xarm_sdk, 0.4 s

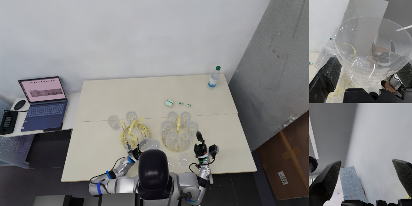R 195 -217 287, 42 30 85, 89 -31 -33, 82. L 206 29 206, 41 -79 45, -90 -25 36, 75. Camera -129 -6 1128, 55 -1 -83, -6 -100 -3
right.set_servo_cartesian([194.9, -216.5, 286.6, -21.1, -23.6, -100.7])
right.set_gripper_position(850)
left.set_servo_cartesian([206.1, 29.0, 206.3, 38.5, -54.5, 72.8])
left.set_gripper_position(776)

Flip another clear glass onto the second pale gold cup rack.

right.set_servo_cartesian([195.6, -215.9, 285.6, -21.4, -24.1, -100.7])
left.set_servo_cartesian([220.1, -27.5, 252.5, 38.9, -42.2, 66.3])
left.set_gripper_position(602)
